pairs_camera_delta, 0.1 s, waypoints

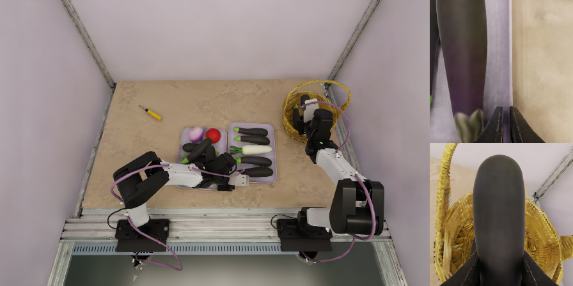R 376 -114 944, 17 -57 80, 93 -17 -32, 30. L 90 157 984, 60 23 77, -6 97 -24, 9. Camera 954, -1 -49 -87

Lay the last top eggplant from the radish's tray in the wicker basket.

R: position x=+66 y=-22 z=+35 rotation rx=-3.9 ry=+6.4 rz=+9.9 grip=-30 | L: position x=-6 y=+6 z=+4 rotation rx=-1.4 ry=-0.9 rz=+0.7 grip=-6
